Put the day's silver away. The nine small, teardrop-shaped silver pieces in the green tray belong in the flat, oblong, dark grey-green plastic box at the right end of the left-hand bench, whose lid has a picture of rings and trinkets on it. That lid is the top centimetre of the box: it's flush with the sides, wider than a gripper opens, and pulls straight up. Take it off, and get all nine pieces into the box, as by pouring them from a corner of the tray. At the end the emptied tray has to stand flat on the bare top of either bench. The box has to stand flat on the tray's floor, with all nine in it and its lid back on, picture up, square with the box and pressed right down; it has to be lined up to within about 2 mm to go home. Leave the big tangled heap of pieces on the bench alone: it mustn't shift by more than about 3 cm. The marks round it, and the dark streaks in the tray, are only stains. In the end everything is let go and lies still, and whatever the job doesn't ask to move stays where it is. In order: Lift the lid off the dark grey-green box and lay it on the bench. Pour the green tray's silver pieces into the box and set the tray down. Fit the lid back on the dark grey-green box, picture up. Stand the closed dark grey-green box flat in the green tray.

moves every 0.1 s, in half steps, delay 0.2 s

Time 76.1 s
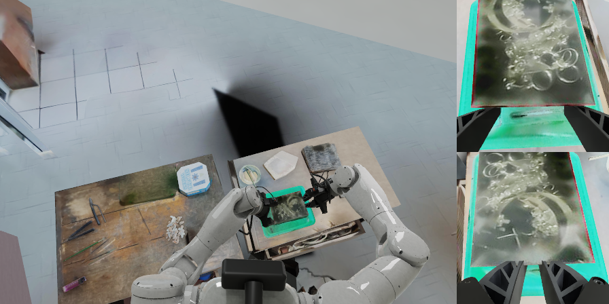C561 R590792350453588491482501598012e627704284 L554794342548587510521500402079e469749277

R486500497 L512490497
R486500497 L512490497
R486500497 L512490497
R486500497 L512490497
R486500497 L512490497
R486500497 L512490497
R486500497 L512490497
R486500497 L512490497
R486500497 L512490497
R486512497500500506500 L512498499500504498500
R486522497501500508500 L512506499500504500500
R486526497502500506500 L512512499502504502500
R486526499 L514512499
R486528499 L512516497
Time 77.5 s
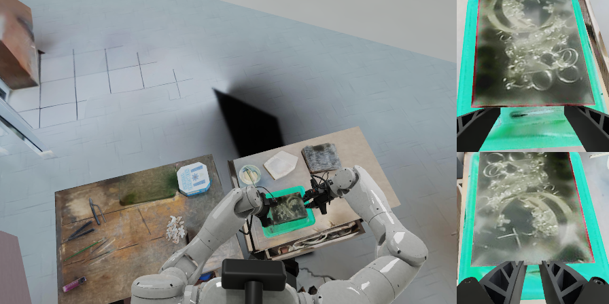C561 R590795350451587492482500598012e627705284 L553796342547588509520500402079e470749277

R486528497 L514518495e523504482
R486528497 L514518495e525504480
R488528497 L516516493
R486522497 L514512495
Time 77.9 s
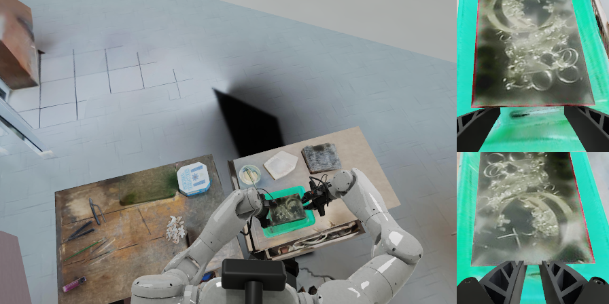C561 R590800350451587492483499598012e625707285 L553801342546588510519501402079e472750276

R488518497 L514506495
R498508502 L502496494
R510500503 L493490491
R514490503 L487482491e495504486
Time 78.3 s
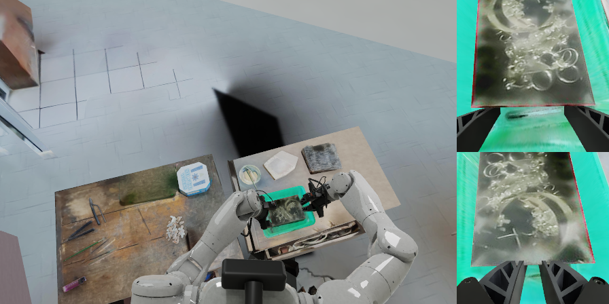C561 R590804350451587492482499598012e624709286 L553804342546588510519501402079e473750274

R520482505 L482482495e495504488
R522474507 L486478497
R522472505 L484478497
R520472505 L482478499
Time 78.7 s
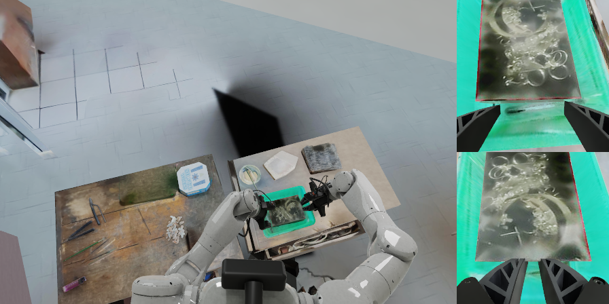C561 R591802350449586490481500598012e624709287 L552800341548587509518501402079e472751272

R520472505 L484476499
R520472505500502500512 L486476501
R520472505500502500512 L486476501
R520474505500502498522 L484476501500500502505
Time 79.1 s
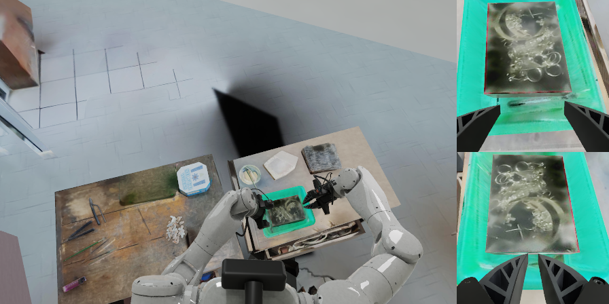C561 R593796351449586490481500598015e625706286 L549795340548587509518500402079e469751273

R520472505502502498516 L484476501500500502505
R520472505502502500524 L486476501502498500506
R520472503500502500517e510476499 L486476499
R520472503500502498525e508474501 L484476497500500502506
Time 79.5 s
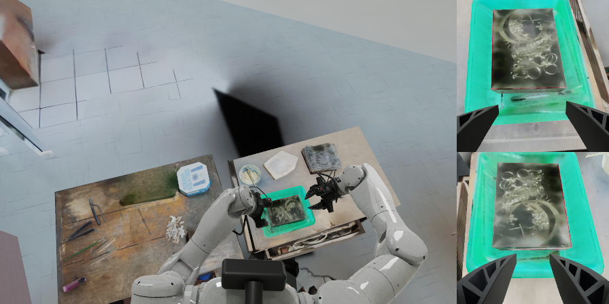C561 R595791351449585490481500598041e627704285 L547790340548587509518500402083e467750275

R524476504500502496517 L484476499500500502505
R516486501500502498509 L490486503
R510496501 L494498504
R508500499 L496502502
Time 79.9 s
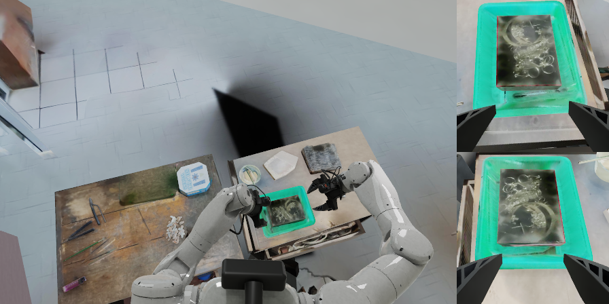C561 R597786352449585490481500598068e628701285 L545785339548587509518500402088e464750276

R508500501 L496502502
R508500501 L496502500
R508500501 L496502500
R508500501
R508500501
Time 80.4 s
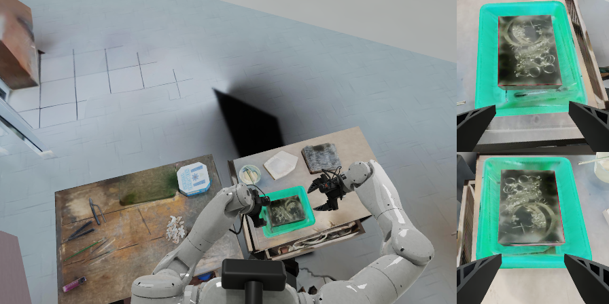C561 R598786352449585491481499598069e628700285 L545785339548587509518501402089e464750276

R508500501
R506500500
R504500502
hold
hold
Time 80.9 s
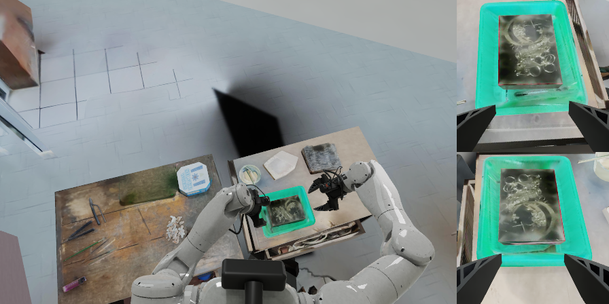C561 R598785352449586491482500598069e629700284 L544785339548587510519501402089e464750276

hold
hold
hold
hold
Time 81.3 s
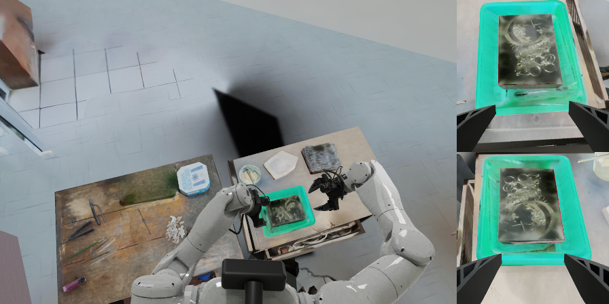C561 R598785352449586491482499598069e629700284 L544785339548587510519501402089e464750276

hold
hold
hold
hold
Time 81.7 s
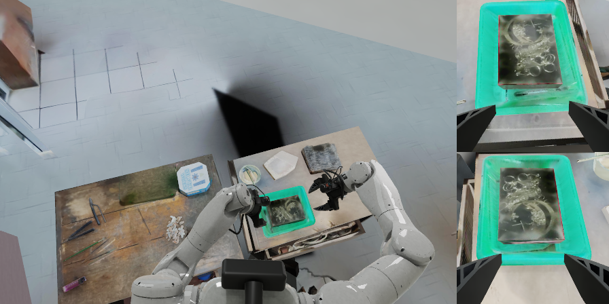C561 R599785352449586491482499598069e629700284 L544785339548587510519501402089e464750276

hold
hold
hold
hold
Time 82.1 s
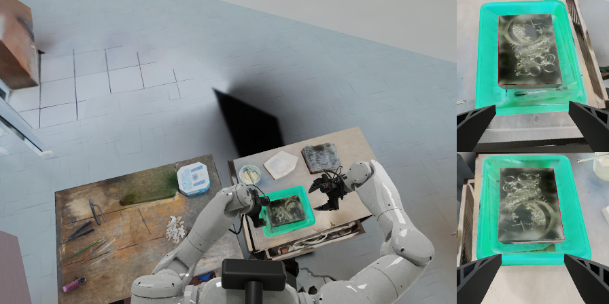C561 R598785352449586491482499598069e628700284 L544785339548587510519501402089e464750276

done
